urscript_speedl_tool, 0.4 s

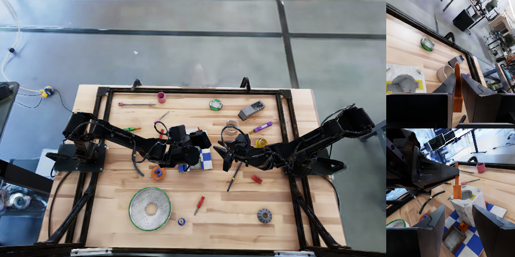R 105 845 321, -84 28 46, 54 40 74, 32. L 31 835 371, 56 38 73, 70 -69 -18, 7. Camera 1024, 1 91 42, 100 -1 0

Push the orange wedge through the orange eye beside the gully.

speedl(in_tool([0.002, 0.003, 0.036, -0.01, 0.00, 0.00]), a=5) # right
rq_move(154) # right
speedl(in_tool([0.000, 0.001, 0.000, 0.00, 0.00, 0.00]), a=5) # left
rq_move(255) # left
